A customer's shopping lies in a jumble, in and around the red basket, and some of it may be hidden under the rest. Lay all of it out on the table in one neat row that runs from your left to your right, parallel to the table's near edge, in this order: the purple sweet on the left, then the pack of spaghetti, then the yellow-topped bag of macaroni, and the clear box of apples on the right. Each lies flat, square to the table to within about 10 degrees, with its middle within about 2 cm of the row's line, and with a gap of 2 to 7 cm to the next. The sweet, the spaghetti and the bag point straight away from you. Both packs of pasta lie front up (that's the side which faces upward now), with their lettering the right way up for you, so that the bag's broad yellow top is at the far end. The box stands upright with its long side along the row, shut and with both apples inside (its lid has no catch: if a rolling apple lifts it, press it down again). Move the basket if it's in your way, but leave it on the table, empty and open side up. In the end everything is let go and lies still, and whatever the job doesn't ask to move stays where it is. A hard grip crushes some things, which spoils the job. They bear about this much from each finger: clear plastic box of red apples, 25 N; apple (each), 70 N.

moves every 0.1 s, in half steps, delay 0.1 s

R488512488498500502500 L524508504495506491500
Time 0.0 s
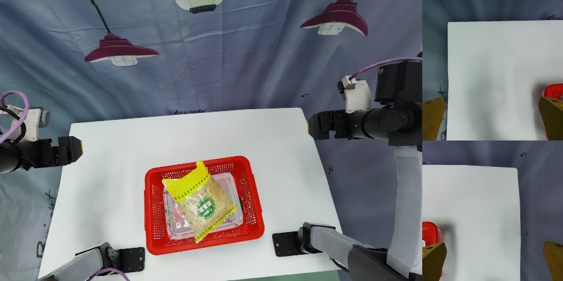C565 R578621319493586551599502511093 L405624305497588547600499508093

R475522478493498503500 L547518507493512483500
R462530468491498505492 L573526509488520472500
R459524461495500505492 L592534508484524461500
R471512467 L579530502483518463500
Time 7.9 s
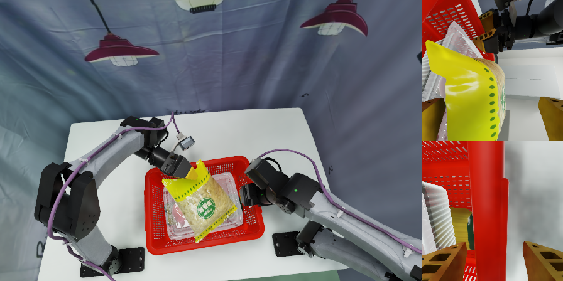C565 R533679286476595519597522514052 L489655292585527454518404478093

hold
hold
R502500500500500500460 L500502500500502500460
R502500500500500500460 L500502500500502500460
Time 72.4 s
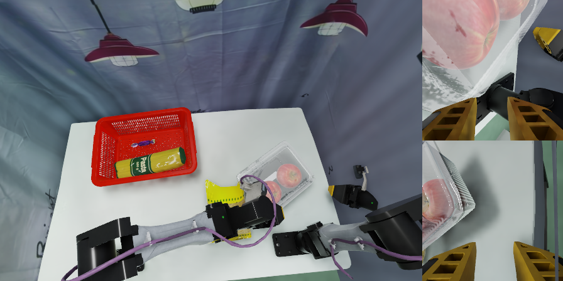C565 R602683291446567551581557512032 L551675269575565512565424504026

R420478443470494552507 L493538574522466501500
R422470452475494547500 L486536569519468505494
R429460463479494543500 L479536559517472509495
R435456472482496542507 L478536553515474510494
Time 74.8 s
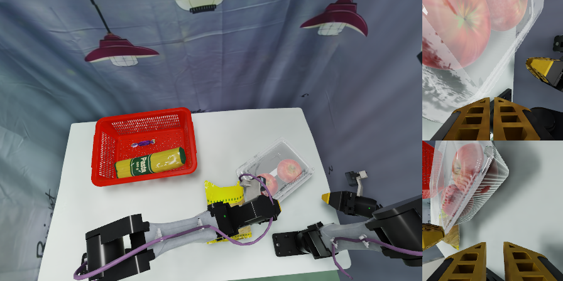C565 R592681283430559540566575505012 L553678275576560523561421505000

R504500503502500498507 L480520523506488511500
L480520523506488511500
L480520523506488511500
R502502502502500498507 L480520523506488511500
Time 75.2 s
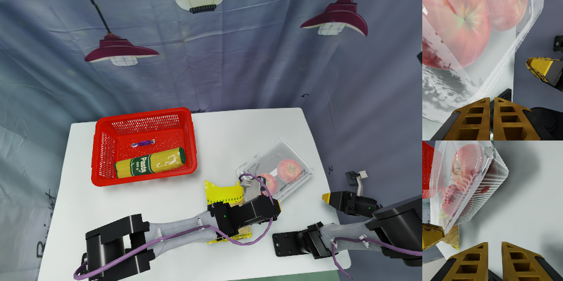C565 R592681284430559540566575505009 L553678275576560523561421505000

R500502502 L480520523506488511500
R500500502 L480520523506488511500
R500502500502500498507 L480520523506488511500
R500502500 L480520523506488511500
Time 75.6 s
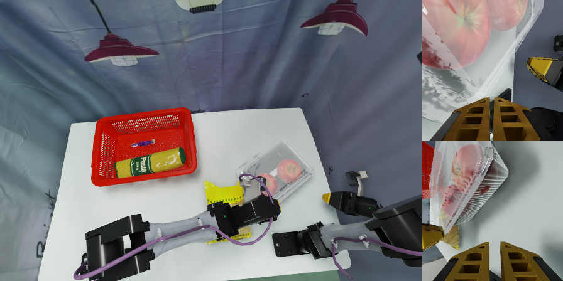C565 R592681284430559540566575505005 L553678275576560523561421505000

L480520523506488511500
R500502500500500498507 L480520523506488511500
L480520523506488511500
L480520523506488511500
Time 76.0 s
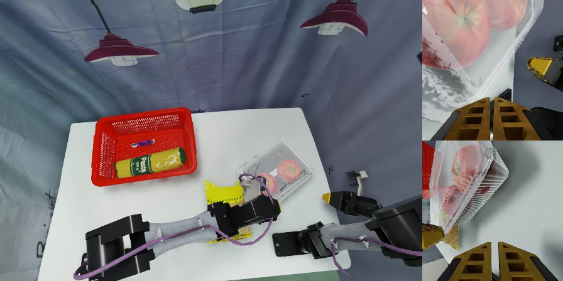C565 R592681284430559540566575505002 L553678275576560523561421505000

R500502500500500500507 L480520523506488511500
L480518523506488511500
L480520523506488511500
L480520523506488511500
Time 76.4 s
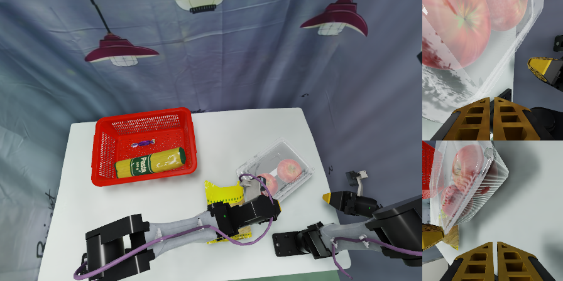C565 R592681284430559540566575505000 L553678275576560523561421505000

R500472512500492490534 L481492517505490509500
R500444524497486479534 L482464511503494507500
R492418541495478467535 L476436513502496502500
R476402549491476466518 L468408511498498500500
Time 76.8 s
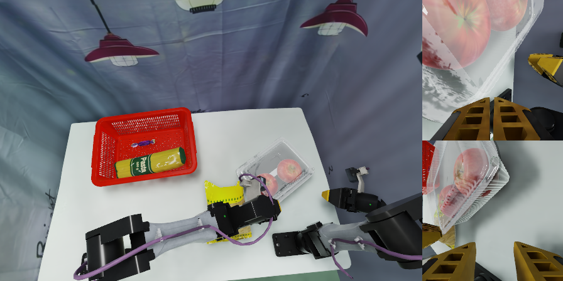C565 R593677287434565538573568511037 L553678276576561523561421505000

R450424549484480473516 L448402520494488501507
R438452545479486479508 L441398529490480498507
R442476538479492481500 L445392532491474493507
R451488543482496475507 L440394533491470491506
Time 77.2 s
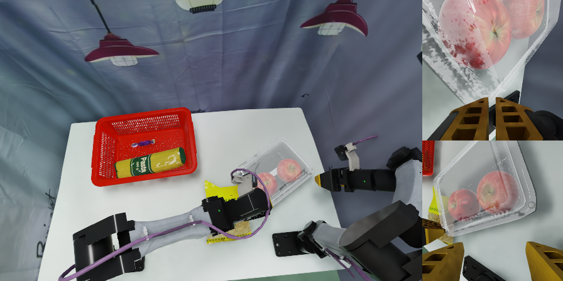C565 R583665296440575526580555525058 L544677279568570523569429514003

R461494555487498466507 L439396531492470489505
R463496567494496461500 L434396533492470489500
R487498557499504467500 L458400524496478485500
R488496563501504468507 L458402524498478486506
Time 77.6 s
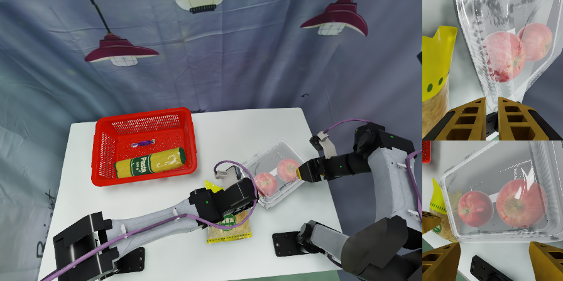C565 R571664301445583513582549531064 L533675285560576527569435530007

R483496570503502464507 L454406523496478487506
R465492584504494460500 L439404531494472489500
R481498572505500468500 L458402526498478486500
R485502575505502468507 L456404522498480486505
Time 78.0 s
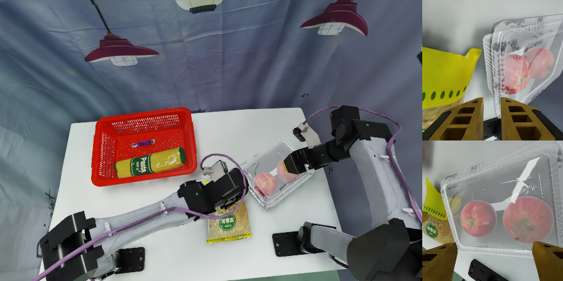C565 R563663307455589508584539537071 L524673290553580528567440544013

R478502578505500466507 L454406521498478488505
R462496589506494462500 L441404529496474487500
R476498577509498469500 L460404522500480484500
R478498576509500469507 L460402522500482484505
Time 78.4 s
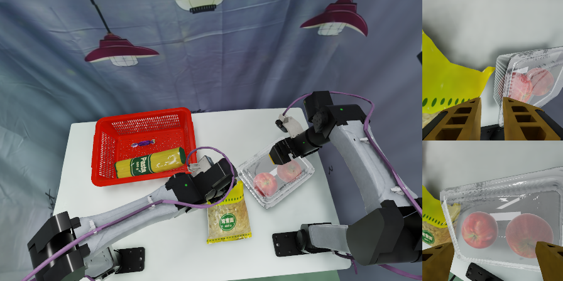C565 R555662314466594503585530543077 L514672294545584529563446556018

R472498577507496465507 L458404522498480486505
R457496586506492462500 L447402530496476487500
R470500562505496468500 L466398523502482484500
R480508552501496466508 L468392521502482484505
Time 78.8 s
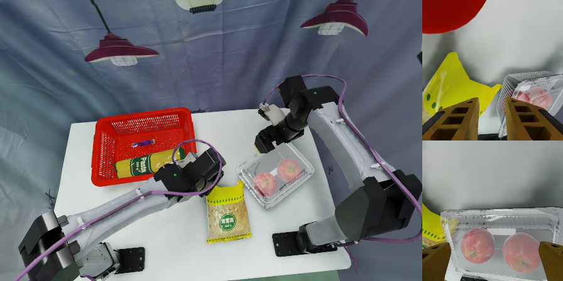C565 R546661325476597503584519550084 L503672299537588529558454568022

R480512550499494464508 L460392524500480484505
R470514562502490462500 L451394531498478486500
R470536552501492468500 L440396535498474488505
R484550540502498472500 L439400529496474489505
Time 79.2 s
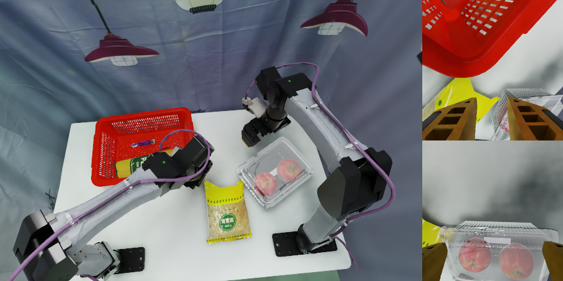C565 R539663331487599501582510557091 L494669305530591527550461577028

R495552534502504476500 L443404526498476490500
R499562536507506483500 L441412527495476491505
R497572536510506487500 L439420527493474493505
R499576536512506490500 L446428524495476493500
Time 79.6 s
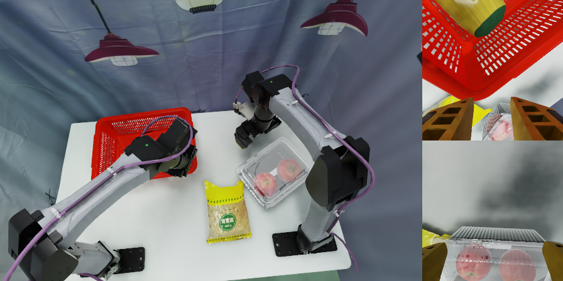C565 R537670332494600496581507558091 L482665312524594525537467587034

R496582538512504490500 L443442526492476497500
R494584542513504492500 L442454525490476498500
R494580540513504492500 L445454530490476498500
R504562529513504492500 L443456532492476499500
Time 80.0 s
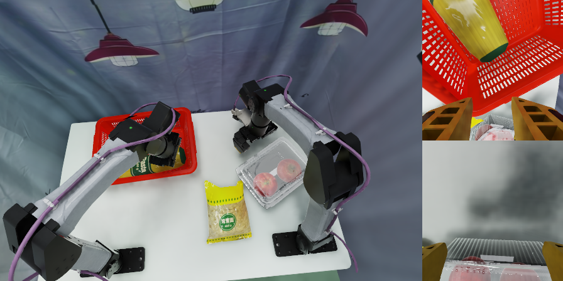C565 R536680332495600495581507558091 L470663318517596520523476594036

R511544520515504492500 L443458532492478499500
R519532511515504492500 L438462533492478499500
R516518515517504493500 L458460524496484497500
R519502519519506495500 L460464524498486500500
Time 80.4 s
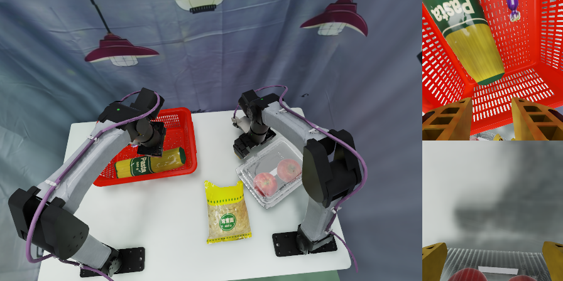C565 R538689329496600492581508558091 L457665325511599513509486599036

R523490522523508495500 L458466526496484499500
R530490515521510495500 L446472536496480501500
R528492518519508495500 L457468528498484500500
R534494517517512494500 L458470526498484502500
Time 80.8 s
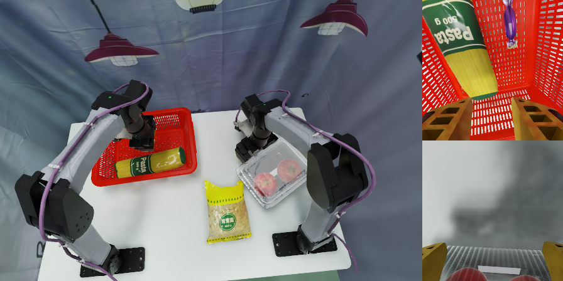C565 R539689327496600494582507557092 L448668330507599507499493600036

R539496510513514492500 L457468530495482503500
R546498503511514492500 L445474540495478505500
R540498504509512491500 L455472528497482506500
R547500497509514491500 L457472518497484508500
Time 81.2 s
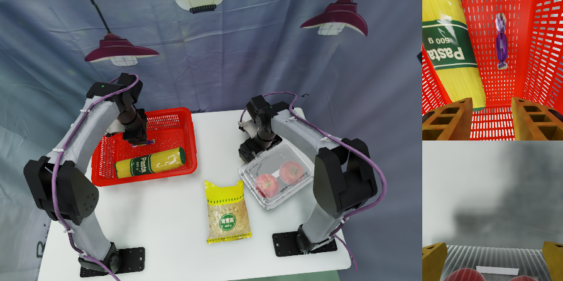C565 R542688326494600497583506555092 L440671336505600501488500599036

R554500490507516491500 L461466518497486508500
R566500482507518491500 L473460516501490506500
R568500478506518489500 L481460505503492505500
R566500480506522489500 L493456493504496503500
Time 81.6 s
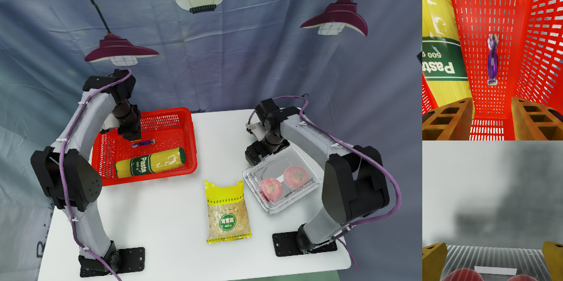C565 R547688323494600499586506551092 L434673340503600497481504598036

R563500483506526489500 L503452494508500503500
R563502485506532489500 L504452499508500503500
R565502484506534489500 L504452501510500502500
R565502484506538489500 L504456501510500502500
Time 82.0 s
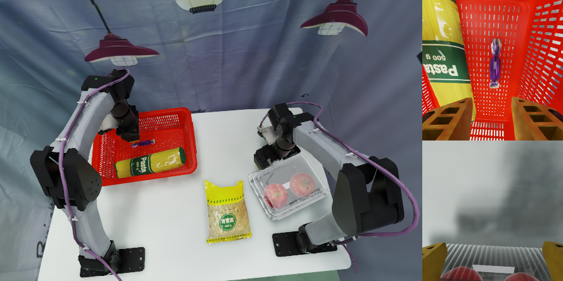C565 R556687318494600499591506541092 L432673340502600495479505598036

R563502483504538488500 L503468496506500501500
R550502491504530488500 L502470498506502501500
R544502492504528488500 L504472501508502499500
R544504492504526488500 L504476501508502499500
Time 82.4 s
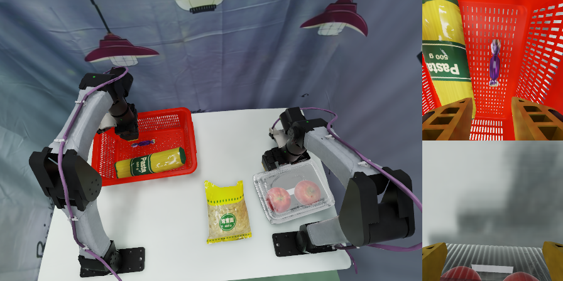C565 R562687315494600500596506528092 L432670339502600496479505598036

R539502494504524488500 L504484501
R539502494504524488500 L504498501
R535502495504522488500 L502508500
R537502494502524488500 L502510500
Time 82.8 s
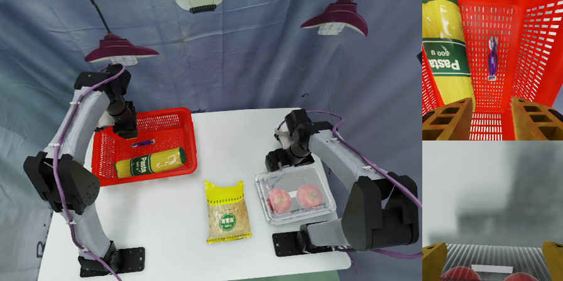C565 R565687313494600501598506521092 L433667339502600500479501598036

R533502495502520488500 L500510500
R533504495502520488500 L500510502
R536504491502520488500 L500510502
R538502490502522488500 L500510502
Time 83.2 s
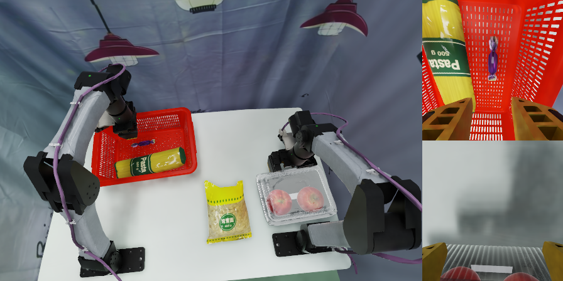C565 R567687312494600501599506516092 L433667339502600499479501598036

R533502495502520488500 L500510502
R527502498502516488500 L500508502
R522502499502512488500 L499506504
R522502499502512488500 L501504506
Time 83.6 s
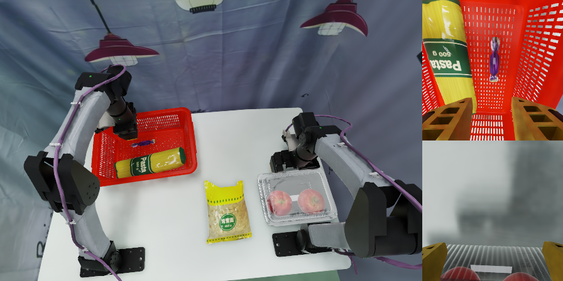C565 R569687311494600501599505511092 L433667339502600498479502598036

R522502501502510488500 L501504506
R522502501502510490500 L501504504
R520502501502508490500 L501502504
R514502502501506492500 L500502502
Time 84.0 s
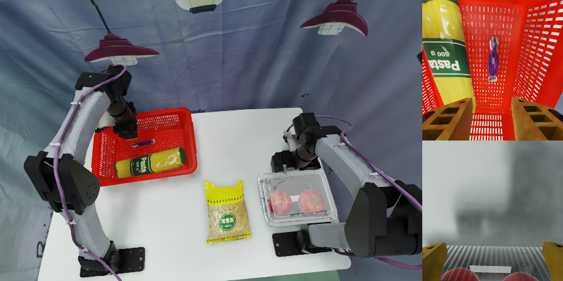C565 R570688310497600501600503508092 L433667339502600499479501598036

R508500503503504494500
R503500505
R501498506
R499498506
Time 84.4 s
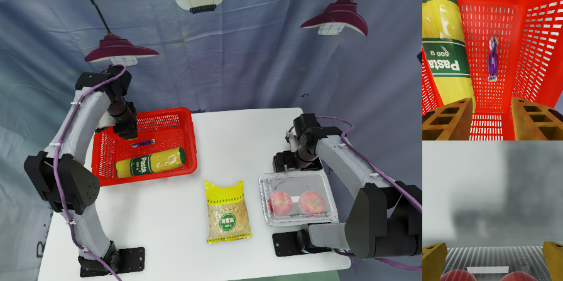C565 R572688310500600501600500505092 L433667339502600499479501598036

R497500506
R497498506
R497498506
R497500506
R497498506
R497500506
R497498506
R497498504
R499500504
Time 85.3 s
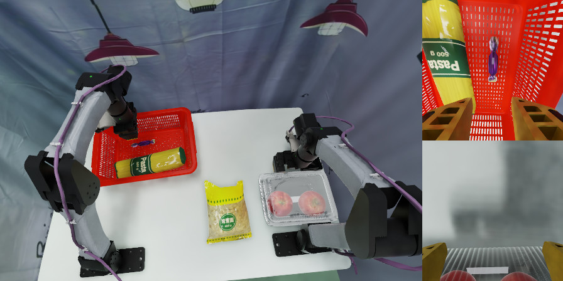C565 R572688310500600502600500505092 L433668339502600499479501598036

hold
hold
hold
hold
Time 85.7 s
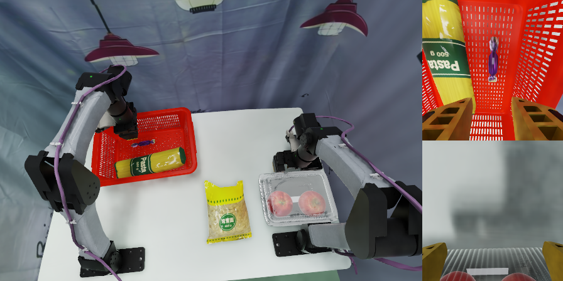C565 R572688311500600502600500505092 L433668339502600499479501598036

hold
R497496520 L502528502500502500505
R496492538 L504558503500502500505
R494476552 L506586501498504500505
R494466552 L506596501
R497470532492498501500 L509572509504504499500
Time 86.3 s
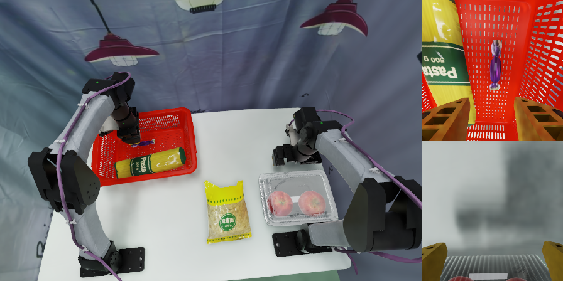C565 R572685318500600507600500505092 L432676339502600497480504598042

R498458516488500500500 L508568511506504499500
R497452506484500500500 L510564512506504499500
R498450502484500500500 L509560505
R498456498482500499500 L510550503
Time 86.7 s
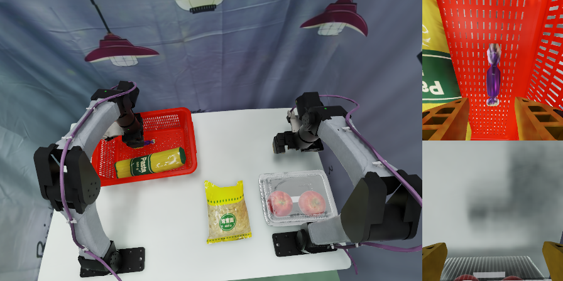C565 R571676325500599510600500505092 L433686340502600498481502598042

R498470490480500501500 L508540501
R498478488480500501500 L506532499
R498488486482498499500 L507526495
R498496484482500499500 L505528493
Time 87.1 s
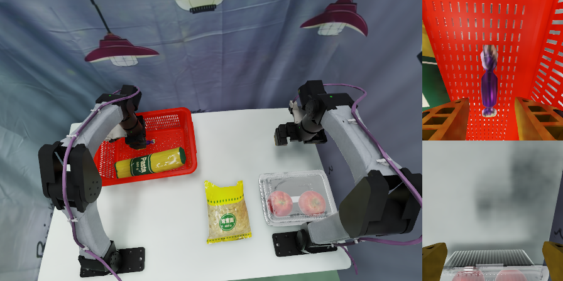C565 R571669328500600510600500505092 L433691341502600500481500598042

R499506482484500500500 L505530491
R498510484484500500500 L506534489
R498510486486500500500 L506528489
R498510486486500500500 L506528489
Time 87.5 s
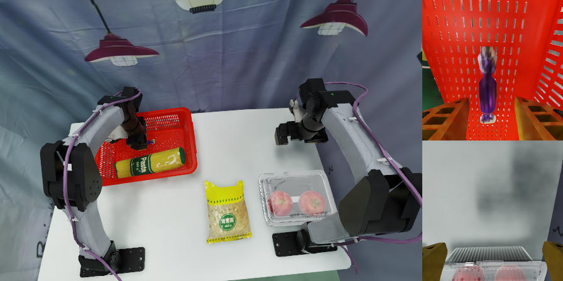C565 R571668328500600508600500505092 L433693341502600500481500598042

R498506488490500500500 L505528491
R499502492494500501500 L506530489
R499498496 L506528489
L506522489
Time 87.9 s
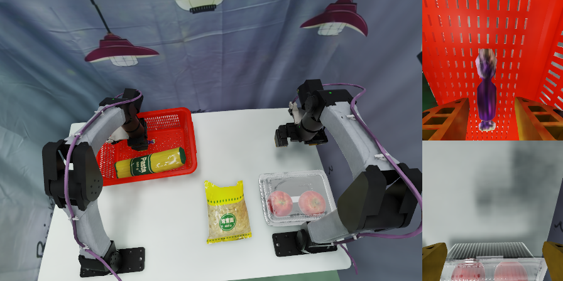C565 R571669326500600503600500505092 L433695341502600500481500598042

L506518489
L504516486
L504514486
L504510488
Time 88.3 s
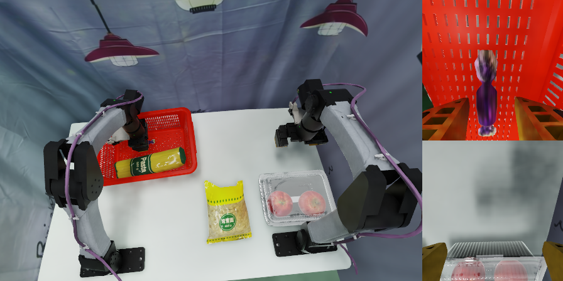C565 R571669326500600502600500505092 L433697341502600500482500598042

L503506492
L503508492
L503506492
L503506492
L503506492
L503506492
L503506492
L503506492
L503506492
L503506492
L503504492494502511500
L503500492493502521500
L501498494491502531500
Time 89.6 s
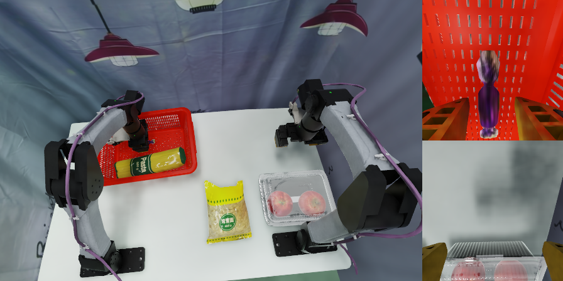C565 R571669326500600502600500505092 L434697341500600500483500599042

L499498496491498535500
L493498495492494527460
L489498492493492517460
L486498498497490510479
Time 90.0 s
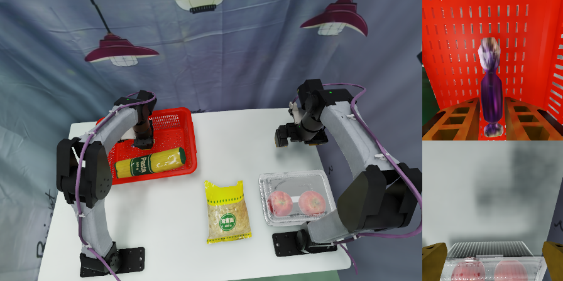C565 R571669326500600502600500505092 L436697340487599498487500599020

L484498500497490508481
L484498500497490508481
L486498500497492506481
L488474496497496506490
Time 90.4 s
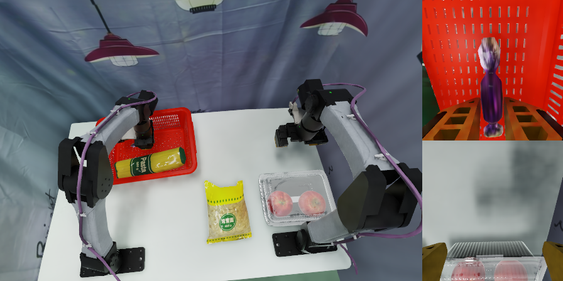C565 R571669326500600502600500505092 L435697340485599497486501599019

L493448491497502504490
L499422482497512504490
L502400476500520502490
L508374459502536500490
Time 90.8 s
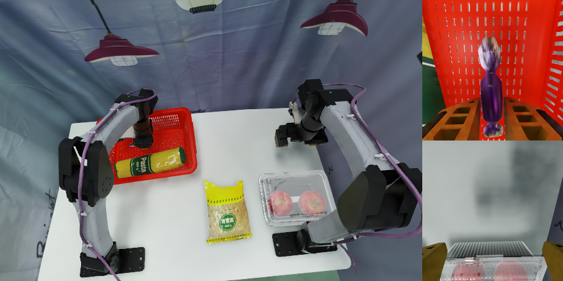C565 R571669326500600502600500505092 L434694339482598494485503599019

L516346450507550497490
L514362462509542495490
L512374445507546497490
L511392431500550498490
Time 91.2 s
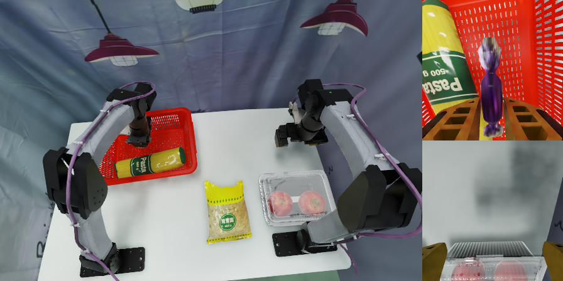C565 R571669326500600502600500505092 L437681335482598498500502600019

L515404417500558500490
L517408412504562501490
L516426407508564501490
L516444409508564503490
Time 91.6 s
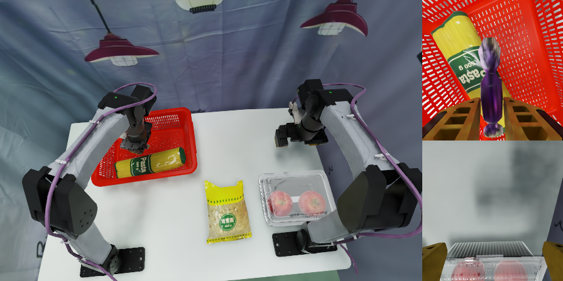C565 R571669326500600502600500505092 L440669324482598502527503596019

L515460413510564502490
L520468422514564500490
L521472426516564498490
L525472431521564497490
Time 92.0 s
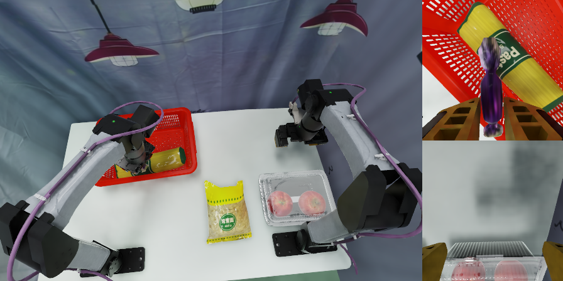C565 R571669326500600502600500505092 L442666309480598503550507586019

L524474433521562497490
L524476433519562495490
L526480437519562495490
L524484437519560495490
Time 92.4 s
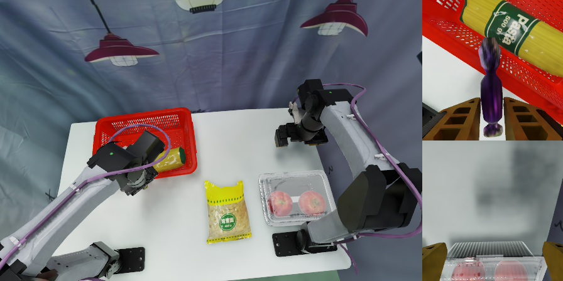C565 R571669326500600502600500505092 L445665293481597513576506564019

L523492441517560496490
L523500445517560494490
L522518449513552492490
L524532449510546489490
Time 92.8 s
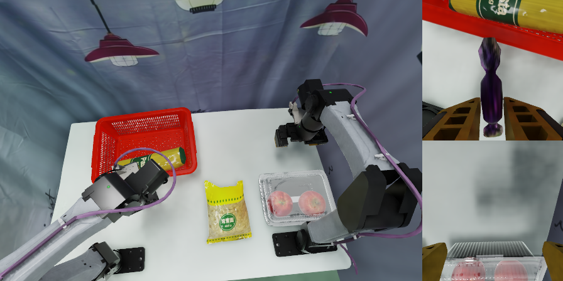C565 R571669326500600502600500505092 L448667280484597520592507539019

L523522469510532489490
L525532480508526487490
L526544486507526483490
L522546485505524483490
